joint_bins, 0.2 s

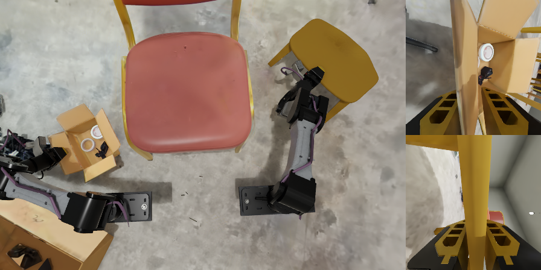R joints -26 206 125 81 22 -90, 495 -540 228, 67 -75 -1, 1 -1 100, 16. L joints 72 195 134 -49 32 46, 203 557 125, 41 -44 -80, 38 -71 59, 23. Camera 62 -8 1170, 19 -3 -98, -5 -100 2

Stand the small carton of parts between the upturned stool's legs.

128 128 128 128 128 128 0 128 126 125 128 128 128 30
